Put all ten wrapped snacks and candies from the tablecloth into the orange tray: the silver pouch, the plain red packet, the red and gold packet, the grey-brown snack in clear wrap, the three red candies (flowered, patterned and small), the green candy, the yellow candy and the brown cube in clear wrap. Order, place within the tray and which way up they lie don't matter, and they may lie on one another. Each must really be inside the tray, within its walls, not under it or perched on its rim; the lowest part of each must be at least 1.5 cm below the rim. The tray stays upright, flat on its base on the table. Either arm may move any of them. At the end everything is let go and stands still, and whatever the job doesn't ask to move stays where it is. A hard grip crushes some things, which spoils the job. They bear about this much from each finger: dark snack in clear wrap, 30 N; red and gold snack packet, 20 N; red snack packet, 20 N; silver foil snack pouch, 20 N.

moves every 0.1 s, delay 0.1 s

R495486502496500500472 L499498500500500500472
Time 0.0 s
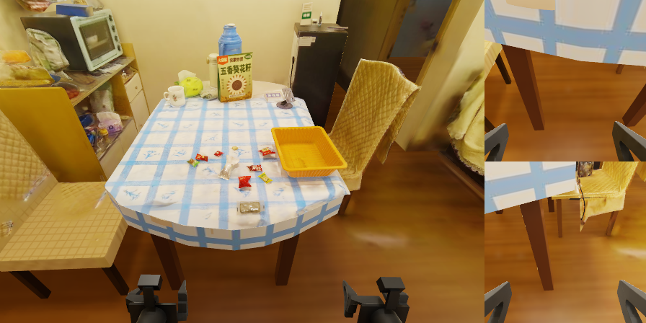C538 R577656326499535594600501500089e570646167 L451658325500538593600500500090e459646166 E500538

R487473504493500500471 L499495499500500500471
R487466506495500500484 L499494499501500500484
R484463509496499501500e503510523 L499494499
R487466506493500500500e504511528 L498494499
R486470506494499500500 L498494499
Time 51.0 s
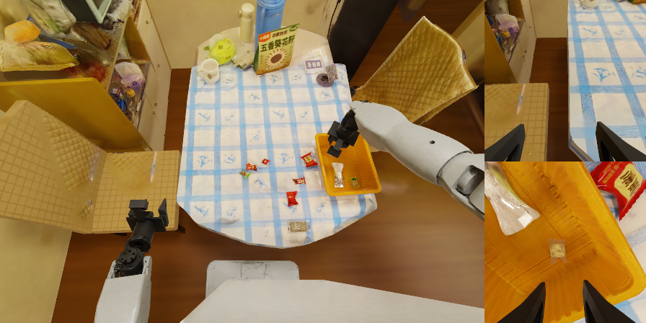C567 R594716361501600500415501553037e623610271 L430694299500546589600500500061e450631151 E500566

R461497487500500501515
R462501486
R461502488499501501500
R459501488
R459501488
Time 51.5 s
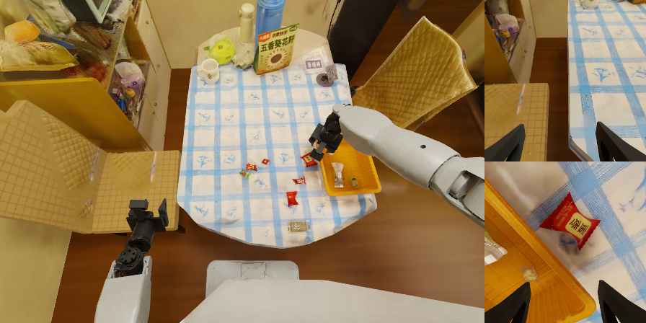C567 R577715356501600500416501555056e621612270 L430694299500546589600500500061e450631151 E500566

R460502488500500501500
R461503489
R460503488500501500500
R460504487
R459505487499500501500
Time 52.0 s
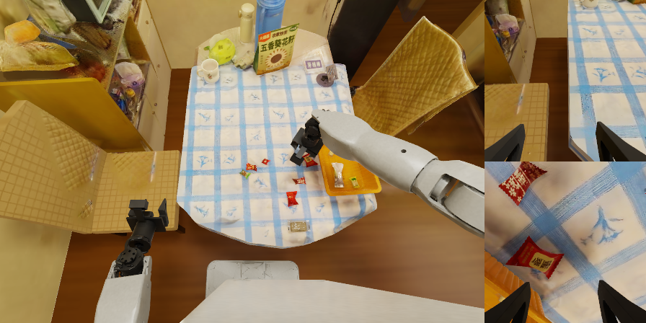C567 R560716352501600501418500557056e615616270 L430694299500546589600500500061e450631151 E500566

R461507487e478513497
R462507488500501500500e477513497
R461508486
R462507488
R463507489499500500500
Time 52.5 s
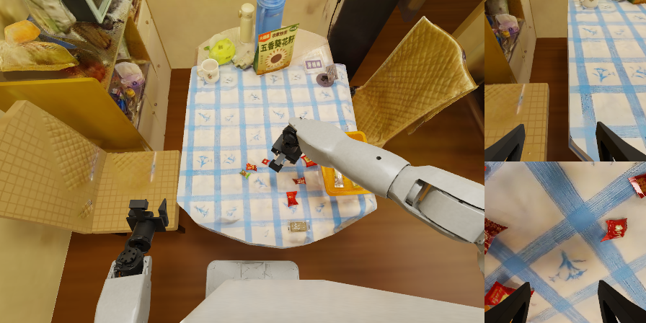C567 R542719347500600501419499558056e605621270 L430694299500546589600500500061e450631151 E500566

R463506490499501500500
R463507488
R463507488500501500500
R463507487
R463507488
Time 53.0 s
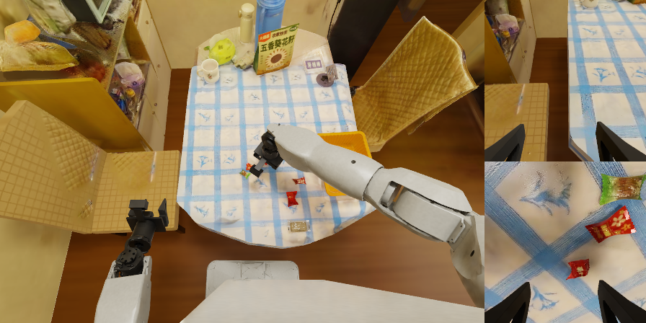C567 R523723343500600500420499560056e593625271 L430694299500546589600500500061e450631151 E500566

R476504492
R479503493500500500500
R480503494
R482504493500501499500
R485503493
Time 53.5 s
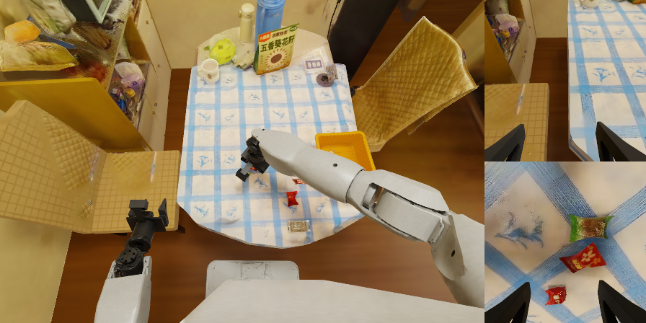C567 R514725341500600500421500561056e586627271 L430694299500546589600500500061e450631151 E500566

R485502493
R488502496
R491502497
R490501496
R491501496500500500500
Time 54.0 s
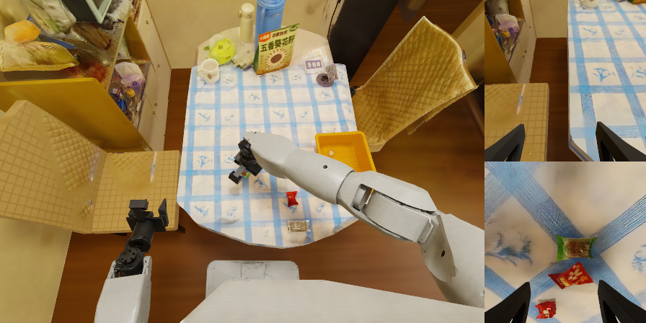C567 R508726339500600500421500561056e581628271 L430694299500546589600500500061e450631151 E500566

R491502496
R492502496
R493501496
R496500497
R499500498
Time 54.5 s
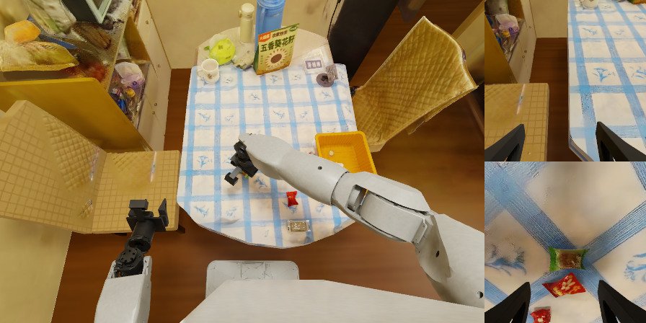C567 R505726338500600500421500561056e578628271 L430694299500546589600500500061e450631151 E500566

hold
hold
R500510499500498500500
R499518499500496500500
R500516497499496499500
R497512496
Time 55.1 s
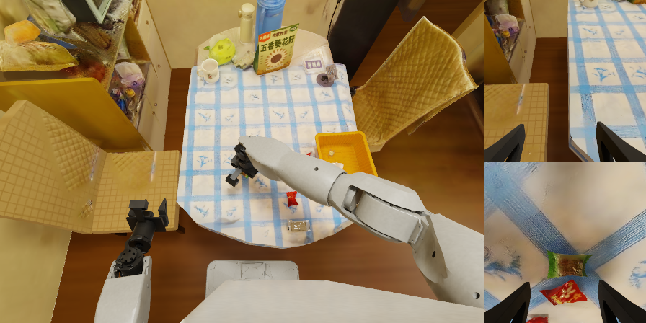C567 R505731338500600500420500560056e576629270 L430694299500546589600500500061e450631151 E500566

R497510499500498501500
R497510500500497501500
R500508500
R500506499
R498504499
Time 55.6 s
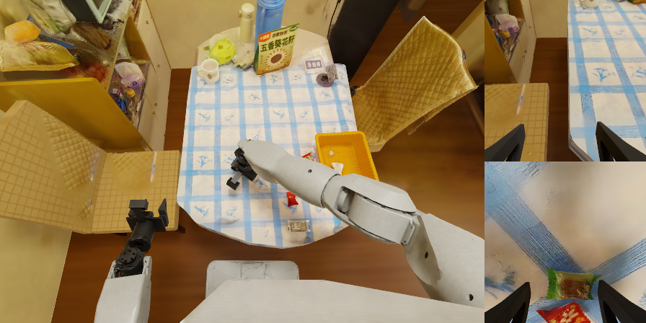C567 R505736337500600500418500557056e573629270 L430694299500546589600500500061e450631151 E500566

R497506499
R498505498
R498503498
R498503499
R499502500500499500472
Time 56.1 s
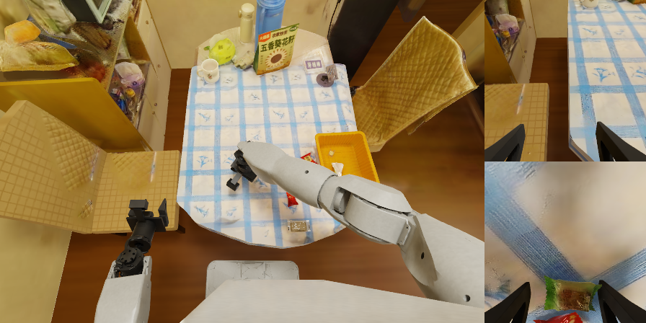C567 R505739337500600500418500557056e571630270 L430694299500546589600500500061e450631151 E500566

R498501499500499500472
R497500500501499501485
R495499501501499502494
R495499501501499501494
R495500501501499502494
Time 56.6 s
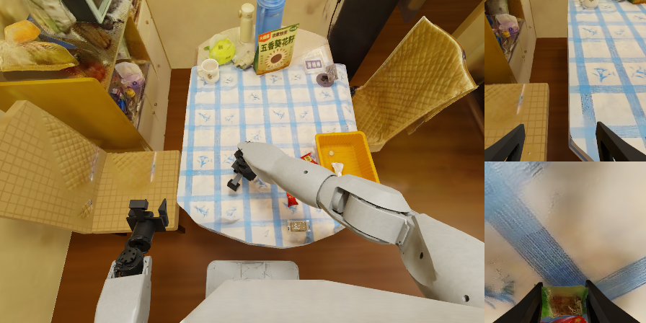C567 R506739336502600499417502556035e571629270 L430694299500546589600500500061e450631151 E500566

R495499501501499502504
R495499501
R495500501
R495500501
R499488501501500502506
R503477500
R512468501
R524468505
R533473509
R536477511
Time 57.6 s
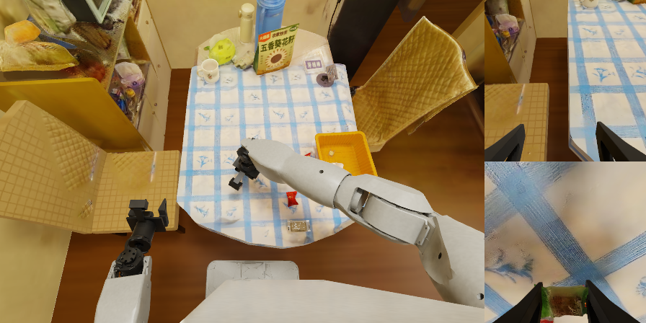C567 R509729335500600499416500555035e582629270 L430694299500546589600500500061e450631151 E500566

R538484510
R539489508
R540491508
R539491508
R539490509
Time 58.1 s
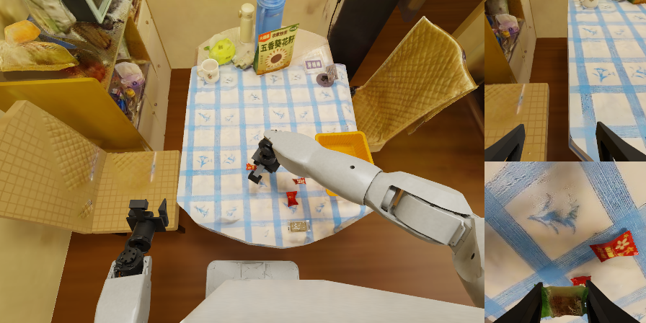C567 R526723339500600500417500556035e597625269 L430694299500546589600500500061e450631151 E500566

R538490509
R539490510
R539491509
R538490509
R538490509
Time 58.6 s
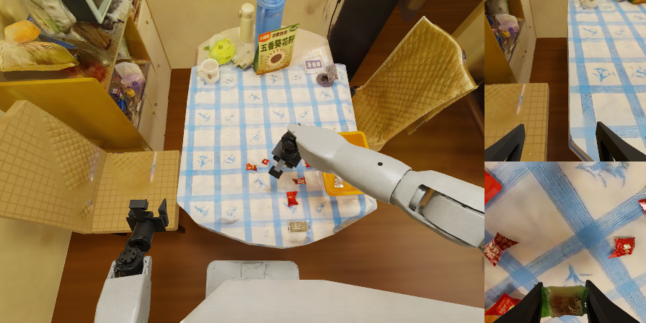C567 R544720342500600499417501556035e609621268 L430694299500546589600500500061e450631151 E500566

R538490510
R538491510501500501500e521493492
R538492510e520493492
R539494508
R540497504
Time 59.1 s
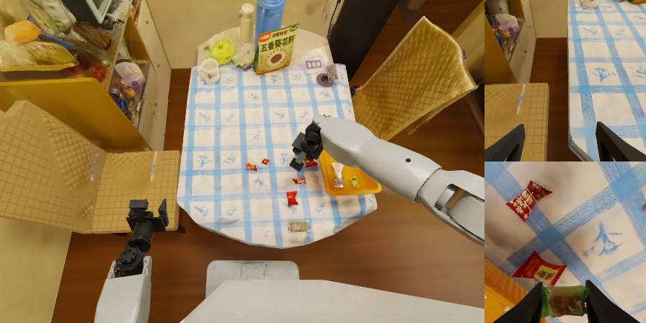C567 R564715348499600501417498556035e620617265 L430694299500546589600500500061e450631151 E500566

R539497506
R540497508
R540498508
R540497509
R540496510
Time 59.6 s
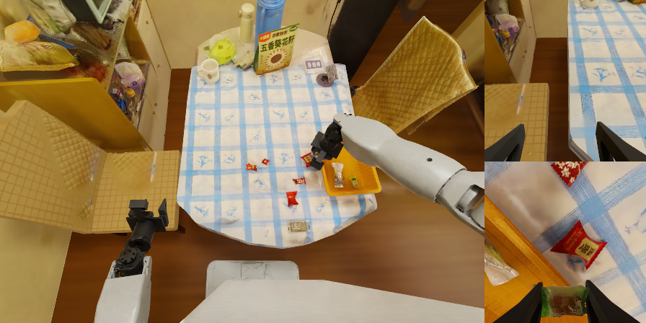C567 R580716349499600500416499555035e626614263 L430694299500546589600500500061e450631151 E500566

R541496510
R540497510
R541497510
R540498509
R539503509
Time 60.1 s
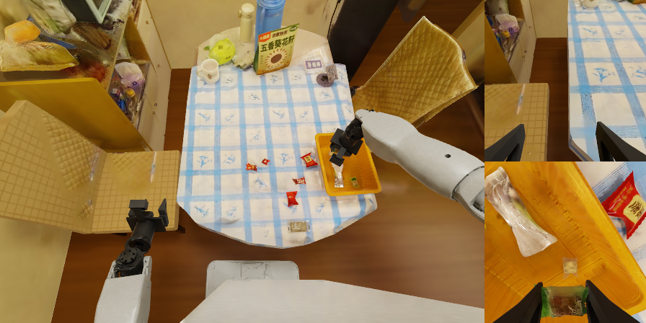C567 R597716353499600500417499555035e630611263 L430694299500546589600500500061e450631151 E500566

R538508509
R531518507
R523524505
R507518502
R496517501500499501500
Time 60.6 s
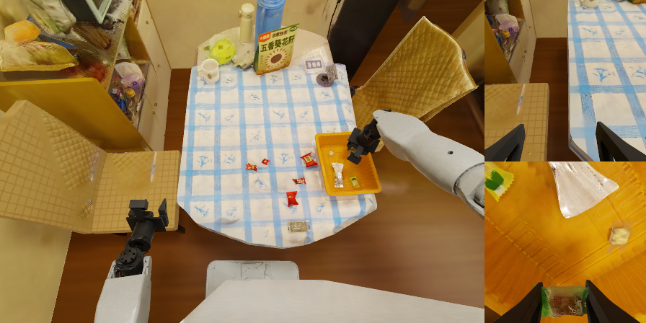C567 R615723356500600501418500557035e628610265 L430694299500546589600500500061e450631151 E500566

R495518502
R500520500
R500515499
R498511500
R497509501
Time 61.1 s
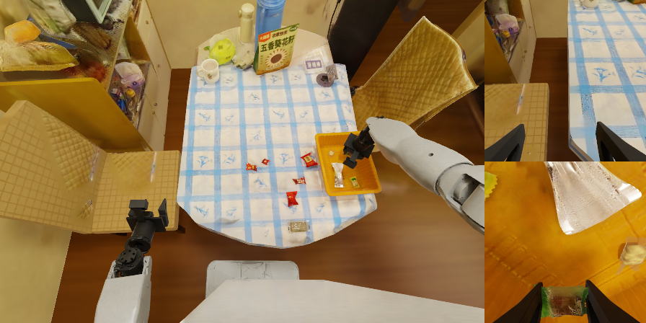C567 R615732356499600501417498556035e621614267 L430694299500546589600500500061e450631151 E500566

R498508500
R498506501
R498505501
R499505502
R498504501
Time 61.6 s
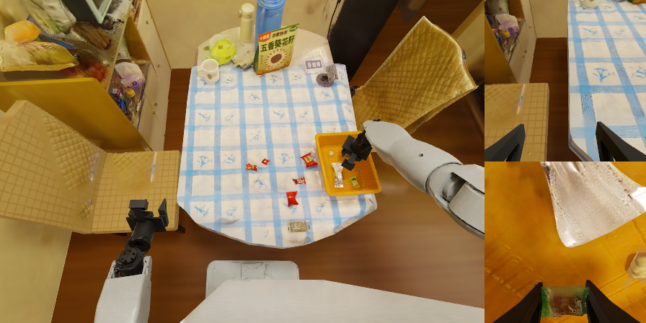C567 R615736356499600501417499556035e617616269 L430694299500546589600500500061e450631151 E500566

R497502501500499500514
R497500501500499500510
R499499501500499500506
R500498501
R500498501
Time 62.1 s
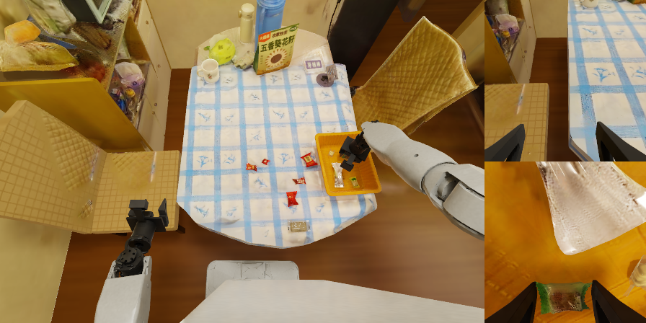C567 R614738356499600501417499556046e616616269 L430694299500546589600500500061e450631151 E500566

R500498501
R499498501
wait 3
R500487500
R500475500
R497460500
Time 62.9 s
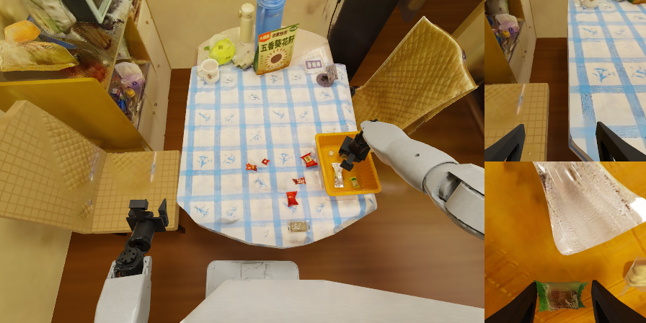C567 R612735356499600500416499554045e618615269 L430694299500546589600500500061e450631151 E500566

R501452501
R493458499
R483469498
R473481498500499501506
R463487498500499501506
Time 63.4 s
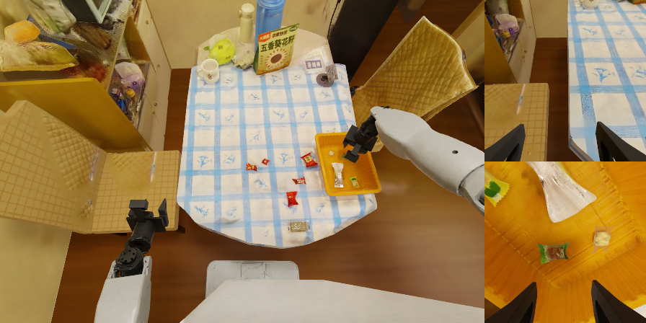C567 R609716357500600501416499555046e631609264 L430694299500546589600500500061e450631151 E500566

R463494497
R460498497500499501500
R459501496
R460500496
R460500496
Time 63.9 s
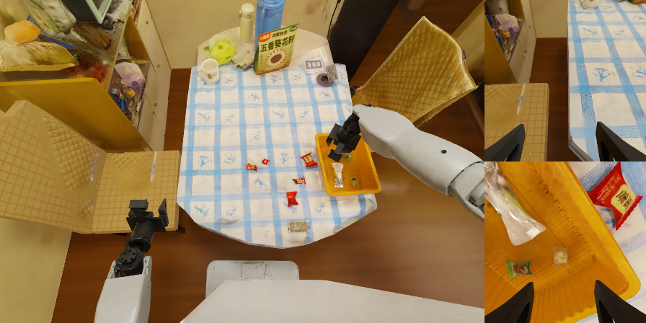C567 R592714356500600501416499554051e628611265 L430694299500546589600500500061e450631151 E500566

R460500496499499501500
R460501496
R460501496
R460502496
R460503496500499501500
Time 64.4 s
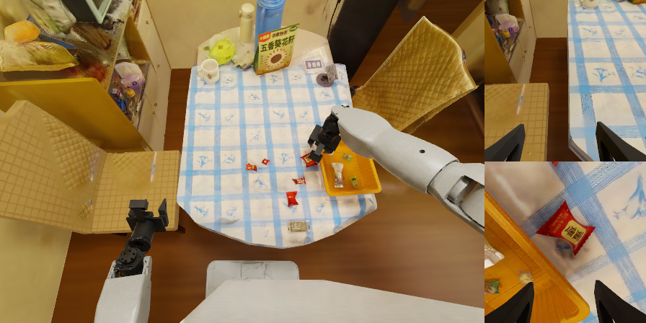C567 R575714356500600501415499553051e621614268 L430694299500546589600500500061e450631151 E500566

R461505495
R461506495
R462508496499499500500
R463509496
R464510496
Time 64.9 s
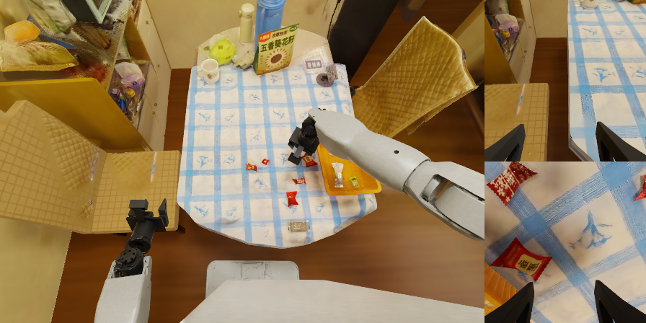C567 R557717354499600500414499551051e611618270 L430694299500546589600500500061e450631151 E500566

R464509497500499500500
R464510497
R464510497e469510502
R476506498e479507500
R478507495
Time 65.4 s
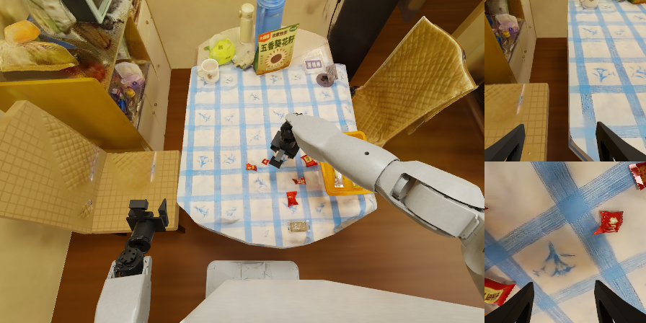C567 R541722353499600500413499550051e599622273 L430694299500546589600500500061e450631151 E500566

R480506497
R483506499
R486504498500499499500
R485503498
R489502499
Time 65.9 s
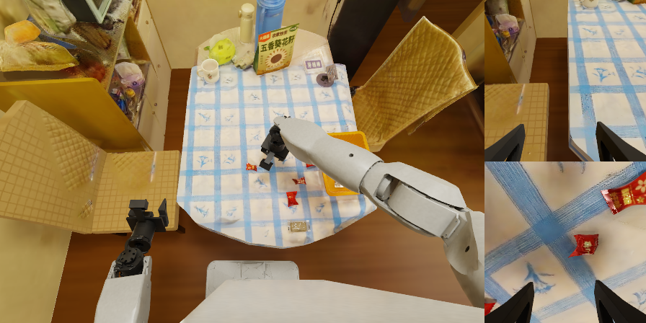C567 R533725352500600500413500550051e592624273 L430694299500546589600500500061e450631151 E500566

R491502500
R492501501
R492502500
R491501500
R492501500
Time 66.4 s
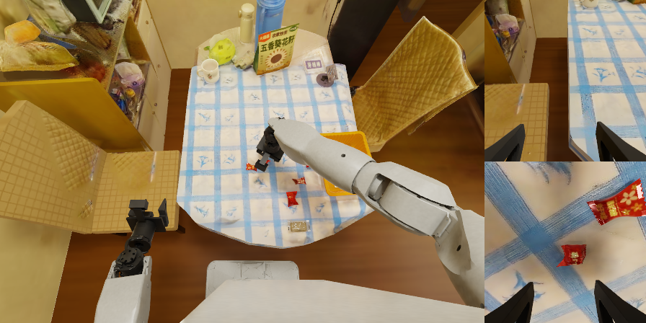C567 R529726352500600500413500549051e588624274 L430694299500546589600500500061e450631151 E500566

R493501500
R496500500
hold
hold
hold
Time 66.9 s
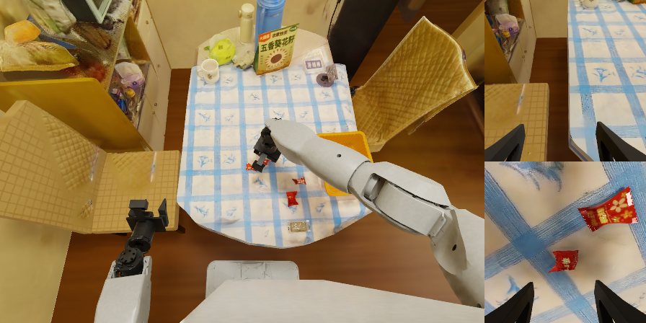C567 R527727352500600500413500549051e586625274 L430694299500546589600500500061e450631151 E500566

R502509500
R502517498500499500500
R502516497
R499513496
R497511498499499500500
R498511498
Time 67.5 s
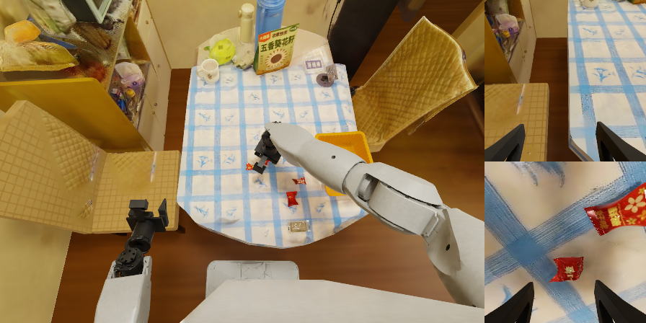C567 R528733352500600500413500549051e582625274 L430694299500546589600500500061e450631151 E500566

R498509498
R498506499500499501500
R499506499
R500507498
R500505498
